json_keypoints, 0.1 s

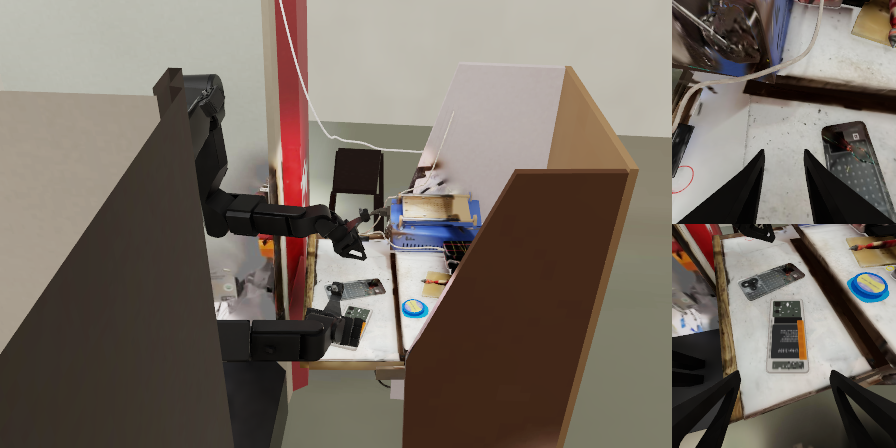R 409 -190 89, 16 75 -64, 98 -21 -1, 90. L 442 159 57, 67 12 -74, 22 -97 4, 38. Camera 533 -1490 1285, -8 82 -56, 100 10 0
{"right": {"points": [390.1, -279.8, 166.1, 355.4, -178.2, 89.5, 462.6, -201.1, 88.9]}, "left": {"points": [362.0, 143.8, 144.9, 448.3, 130.3, 57.6, 435.4, 186.8, 55.5]}}

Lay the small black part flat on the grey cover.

{"right": {"points": [390.2, -279.7, 166.0, 355.1, -178.0, 89.4, 463.0, -201.1, 88.7]}, "left": {"points": [339.2, 202.1, 134.4, 428.6, 194.0, 49.7, 413.0, 249.2, 47.5]}}
